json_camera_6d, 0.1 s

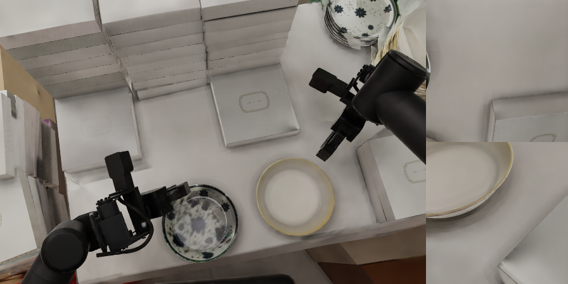R 272 20 936, -35 66 66, 48 -48 74, 31. L -79 112 906, 52 -20 83, 78 -27 -56, 29. Camera 987, 0 -28 -96
{"right": {"position": [0.272, 0.020, 0.936], "rotation": [-0.804, -0.575, 0.153, 0.481, -0.478, 0.735], "gripper": 0.031}, "left": {"position": [-0.079, 0.112, 0.906], "rotation": [-0.335, -0.942, -0.015, 0.783, -0.270, -0.560], "gripper": 0.029}}

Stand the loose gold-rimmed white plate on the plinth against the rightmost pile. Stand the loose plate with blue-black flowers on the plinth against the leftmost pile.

{"right": {"position": [0.271, 0.032, 0.944], "rotation": [-0.813, -0.561, 0.160, 0.473, -0.473, 0.744], "gripper": 0.030}, "left": {"position": [-0.116, 0.168, 0.893], "rotation": [-0.379, -0.919, 0.113, 0.741, -0.374, -0.558], "gripper": 0.027}}
